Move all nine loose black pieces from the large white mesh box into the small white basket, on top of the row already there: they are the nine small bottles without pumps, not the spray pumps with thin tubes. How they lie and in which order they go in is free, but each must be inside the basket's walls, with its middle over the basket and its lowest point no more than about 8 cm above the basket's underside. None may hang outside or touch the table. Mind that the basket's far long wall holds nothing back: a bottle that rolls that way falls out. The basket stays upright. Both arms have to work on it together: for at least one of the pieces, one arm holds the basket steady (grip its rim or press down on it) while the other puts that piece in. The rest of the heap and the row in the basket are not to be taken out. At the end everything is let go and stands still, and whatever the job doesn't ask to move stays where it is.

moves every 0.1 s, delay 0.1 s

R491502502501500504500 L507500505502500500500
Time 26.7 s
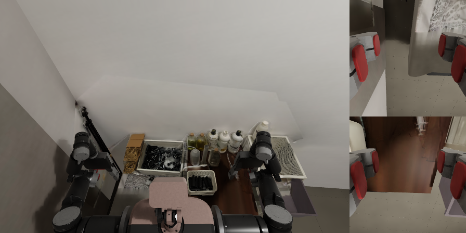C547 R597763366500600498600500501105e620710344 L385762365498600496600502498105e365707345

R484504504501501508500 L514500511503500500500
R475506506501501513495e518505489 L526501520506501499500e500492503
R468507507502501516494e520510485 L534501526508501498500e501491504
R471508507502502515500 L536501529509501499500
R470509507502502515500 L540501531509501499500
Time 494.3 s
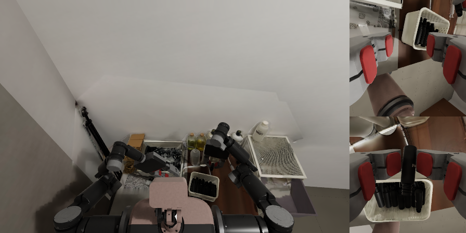C547 R558772390500600500595500469016e589703352 L490751363556583501583444498064e399715349

hold
hold
hold
hold
hold
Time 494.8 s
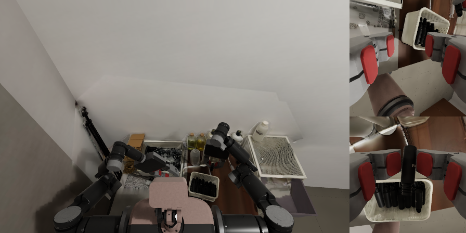C547 R558772390500600500595500469016e589703352 L490751363556583501583444498063e399715349

hold
hold
hold
hold
hold
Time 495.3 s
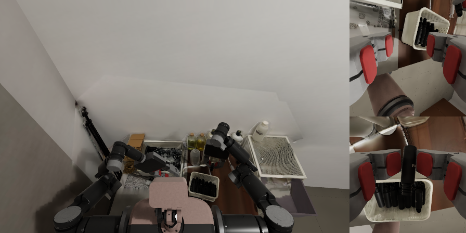C547 R558772390500600500595500469016e589703352 L490751363556583501583444498066e399715349

hold
hold
hold
hold
hold
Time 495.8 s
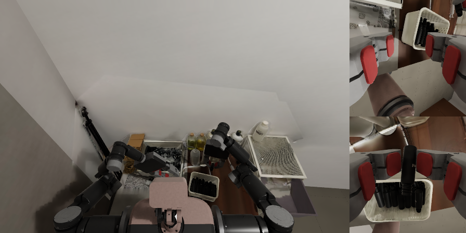C547 R558772390500600500595500469016e589703352 L490751363556583501583444498062e399715349

hold
hold
hold
hold
hold
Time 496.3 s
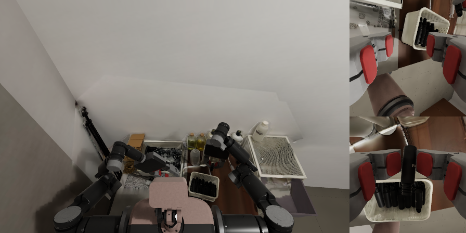C547 R558772390500600500595500469016e589703352 L490751363556583501583444498066e399715349

hold
hold
hold
hold
hold
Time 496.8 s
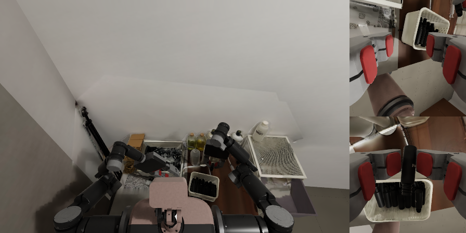C547 R558772390500600500595500469016e589703352 L490751363556583501583444498063e399715349

hold
hold
hold
hold
hold
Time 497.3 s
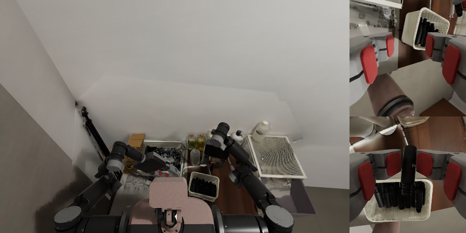C547 R558772390500600500595500469016e589703352 L490751363556583501583444498064e399715349

hold
hold
hold
hold
hold
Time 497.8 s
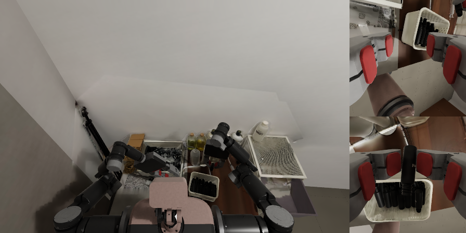C547 R558772390500600500595500469016e589703352 L490751363556583501583444498064e399715349

hold
hold
hold
hold
hold
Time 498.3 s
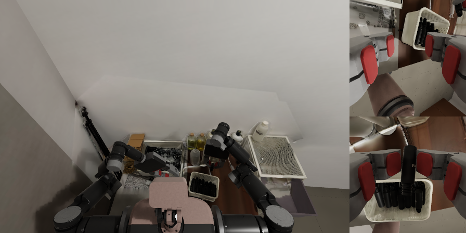C547 R558772390500600500595500469016e589703352 L490751363556583501583444498063e399715349

hold
hold
hold
hold
hold
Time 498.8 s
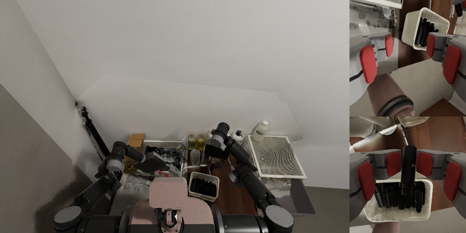C547 R558772390500600500595500469016e589703352 L490751363556583501583444498066e399715349

hold
hold
hold
hold
hold
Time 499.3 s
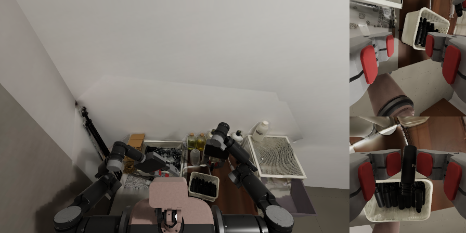C547 R558772390500600500595500469016e589703352 L490751363556583501583444498062e399715349

hold
hold
hold
hold
hold
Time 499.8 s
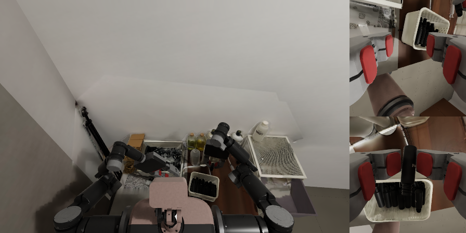C547 R558772390500600500595500469016e589703352 L490751363556583501583444498066e399715349

hold
hold
hold
hold
hold
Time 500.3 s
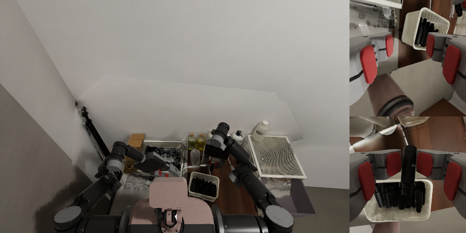C547 R558772390500600500595500469016e589703352 L490751363556583501583444498063e399715349

hold
hold
hold
hold
hold
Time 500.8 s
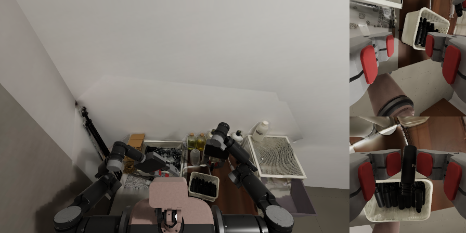C547 R558772390500600500595500469016e589703352 L490751363556583501583444498064e399715349

hold
hold
hold
hold
hold
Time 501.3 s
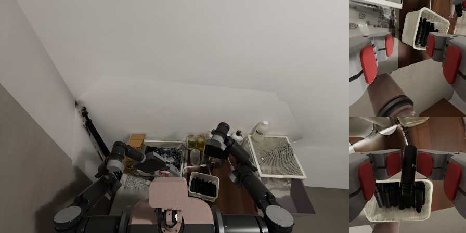C547 R558772390500600500595500469016e589703352 L490751363556583501583444498064e399715349

hold
hold
hold
hold
hold
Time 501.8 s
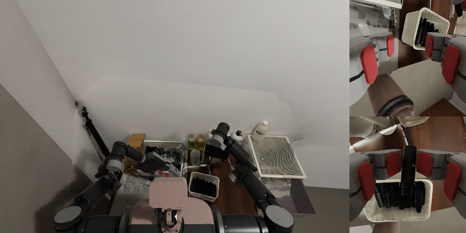C547 R558772390500600500595500469016e589703352 L490751363556583501583444498063e399715349

hold
hold
hold
hold
hold
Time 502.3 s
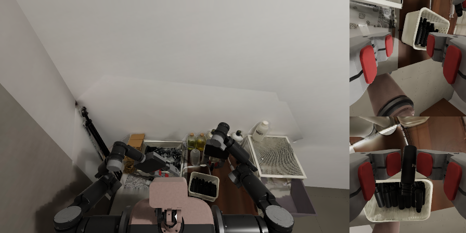C547 R558772390500600500595500469016e589704352 L490751363556583501583444498066e399715349

R492500492502499500500
R483499484504497499500
R473500474505495499500
R466500467506494499500
R465503466507493499500
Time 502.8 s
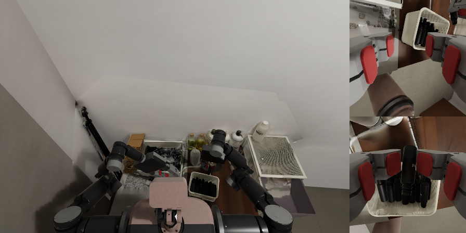C547 R550772381501600506596500472016e584710351 L490751363556583501583444498062e399715349

R466506466507493499500
R471514469505494499500
R476520472504494500500e489517491
R485523479503496500500e499516493
R493523487
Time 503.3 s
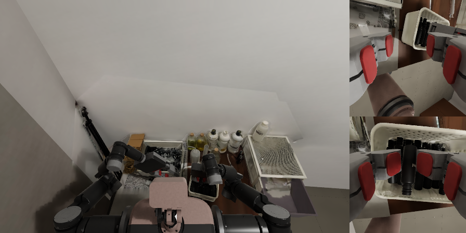C547 R535778365502599516598501482016e573720345 L490751363556583501583444498066e399715349

R497521493
R500519496
R501510498e493516488
R499503497
hold
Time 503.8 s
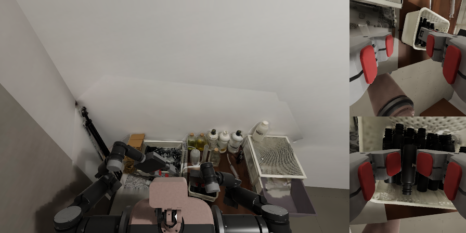C547 R534787362502599517598501483016e573728341 L490751363556583501583444498063e399715349

hold
hold
hold
hold
hold
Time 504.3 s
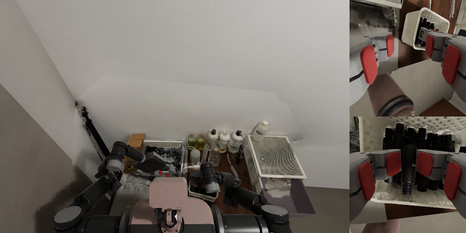C547 R534787362502599517599501483016e573728341 L490751363556583501583444498064e399715349

hold
hold
hold
hold
hold
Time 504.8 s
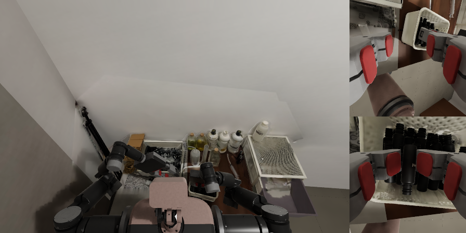C547 R534787362502599517599501483016e573728341 L490751363556583501583444498064e399715349

hold
hold
hold
hold
hold
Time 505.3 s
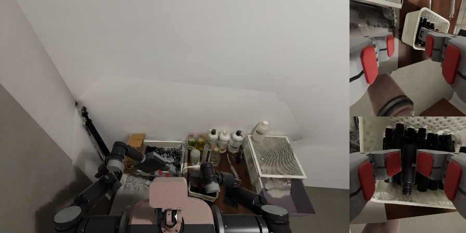C547 R534787362502599517599501483016e573728341 L490751363556583501583444498063e399715349

hold
hold
hold
hold
hold
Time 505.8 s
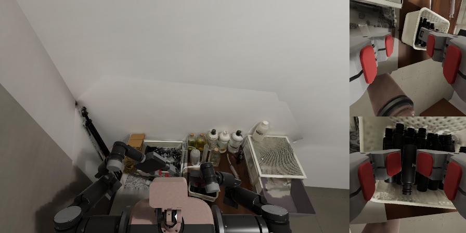C547 R534787362502599517599501483016e573728341 L490751363556583501583444498066e399715349

hold
hold
hold
hold
hold
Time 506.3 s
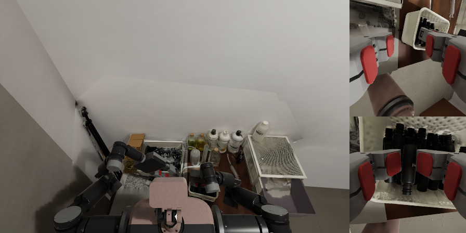C547 R534787362502599517599501483016e573728341 L490751363556583501583444498062e399715349

R500501500
R500502500
R500502500
R500502500
R500502500
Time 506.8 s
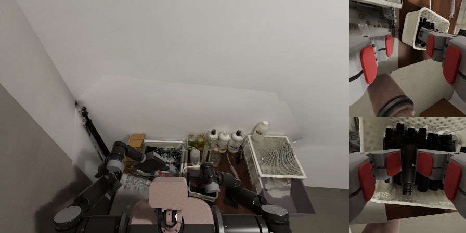C547 R534787362502599517598501483016e573729341 L490751363556583501583444498066e399715349

R500500500
R500500500
hold
hold
hold
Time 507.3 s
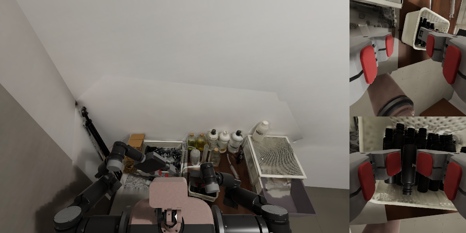C547 R534787362502599517598501483016e573729341 L490751363556583501583444498063e399715349

hold
hold
hold
hold
hold
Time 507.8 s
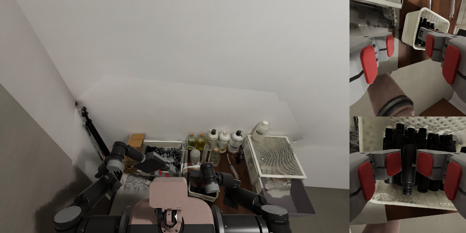C547 R534787362502599517599501483016e573729341 L490751363556583501583444498062e399715349

hold
hold
hold
hold
hold
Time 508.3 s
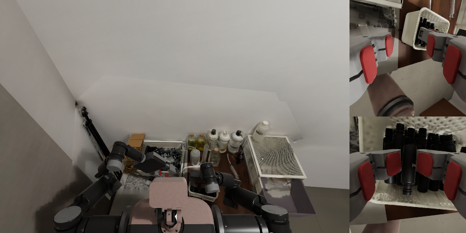C547 R534787362502599517599501483016e573729341 L490751363556583501583444498066e399715349

hold
hold
hold
hold
hold
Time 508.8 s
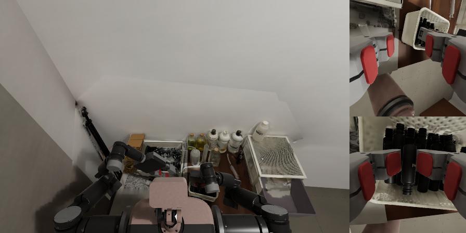C547 R534787362502599517599501483016e573729341 L490751363556583501583444498063e399715349

hold
hold
hold
hold
hold
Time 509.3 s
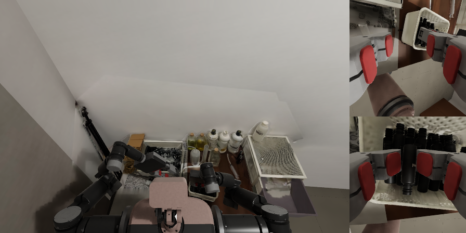C547 R534787362502599517599501483016e573729341 L490751363556583501583444498066e399715349

hold
hold
hold
hold
hold
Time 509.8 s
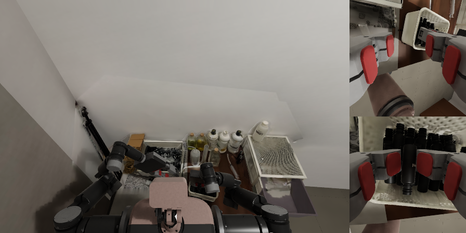C547 R534787362502599517599501483016e573729341 L490751363556583501583444498062e399715349

hold
hold
hold
hold
hold
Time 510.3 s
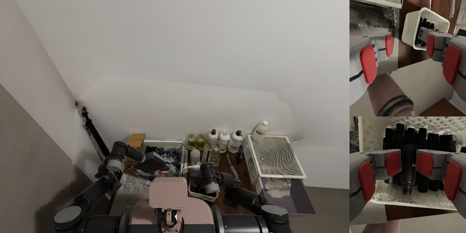C547 R534787362502599517599501483016e573729341 L490751363556583501583444498066e399715349

hold
hold
hold
hold
hold
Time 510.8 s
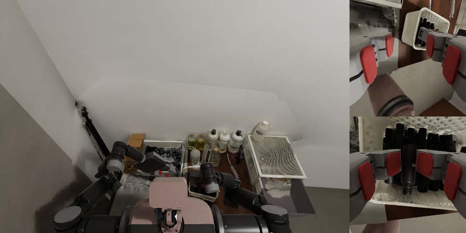C547 R534787362502599517599501483016e573729341 L490751363556583501583444498063e399715349

hold
hold
hold
hold
hold
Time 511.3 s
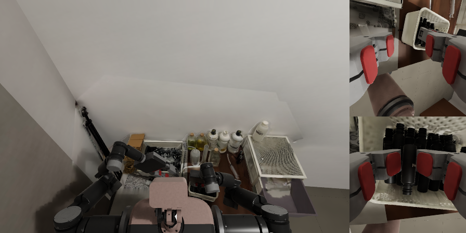C547 R534787362502599517599501483016e573729341 L490751363556583501583444498064e399715349

hold
hold
hold
hold
hold
